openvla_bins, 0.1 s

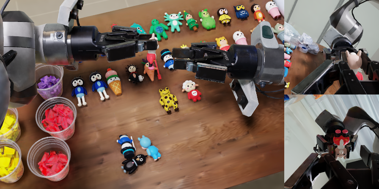R 74 -77 800, -100 -6 -4, 0 50 -86, 54. L 19 -111 788, 100 -2 -6, -4 49 -87, 30. Camera 864, 0 -49 -87

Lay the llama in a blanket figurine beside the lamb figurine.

128 128 128 128 128 128 156 128 128 128 128 128 128 0
